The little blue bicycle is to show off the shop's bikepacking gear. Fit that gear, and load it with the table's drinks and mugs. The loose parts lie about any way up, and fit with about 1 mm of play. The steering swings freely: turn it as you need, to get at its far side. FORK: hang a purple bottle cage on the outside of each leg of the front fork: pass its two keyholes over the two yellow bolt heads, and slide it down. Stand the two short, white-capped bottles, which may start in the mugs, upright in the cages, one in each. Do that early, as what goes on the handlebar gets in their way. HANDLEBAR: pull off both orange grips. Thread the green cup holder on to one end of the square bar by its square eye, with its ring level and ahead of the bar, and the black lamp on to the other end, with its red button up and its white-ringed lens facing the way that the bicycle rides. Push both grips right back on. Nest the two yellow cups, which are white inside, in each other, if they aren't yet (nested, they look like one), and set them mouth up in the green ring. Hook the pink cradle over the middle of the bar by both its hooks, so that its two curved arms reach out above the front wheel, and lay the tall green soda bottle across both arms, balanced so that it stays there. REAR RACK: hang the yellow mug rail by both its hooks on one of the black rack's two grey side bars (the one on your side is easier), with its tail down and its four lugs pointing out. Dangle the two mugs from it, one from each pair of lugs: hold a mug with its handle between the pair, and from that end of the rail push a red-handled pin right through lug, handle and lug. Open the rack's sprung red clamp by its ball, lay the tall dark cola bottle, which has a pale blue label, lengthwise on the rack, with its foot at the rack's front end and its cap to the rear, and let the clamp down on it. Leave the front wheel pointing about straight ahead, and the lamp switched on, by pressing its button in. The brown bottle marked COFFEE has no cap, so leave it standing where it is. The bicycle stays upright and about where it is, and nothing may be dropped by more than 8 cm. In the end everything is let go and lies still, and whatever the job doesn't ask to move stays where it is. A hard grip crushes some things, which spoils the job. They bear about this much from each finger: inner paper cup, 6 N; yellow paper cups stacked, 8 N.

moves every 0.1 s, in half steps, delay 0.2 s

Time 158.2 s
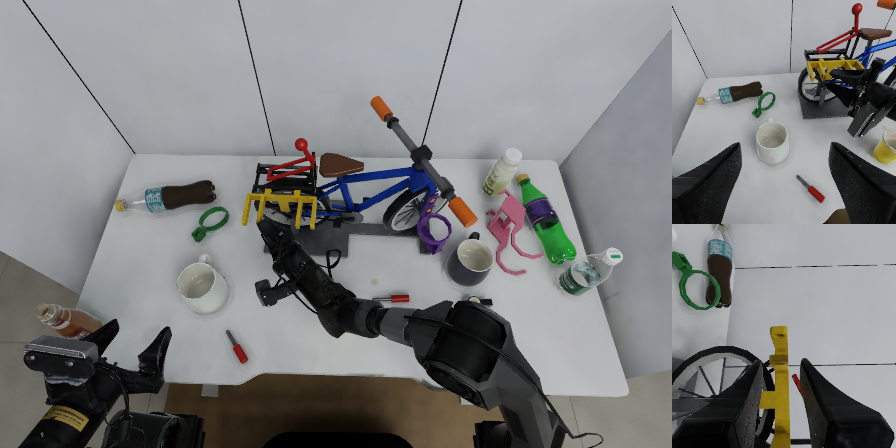C561 R464662340434502575501400503031 L427640286513547587599501485074

hold
R504488497496500503500 L499494508495496495500
R509476493493498507500 L501486516493492491500
R515468490487498510500 L499480531487484484500
R518466487483496511500 L496476539483480480500
R530464485480496511500 L494478550480474477500
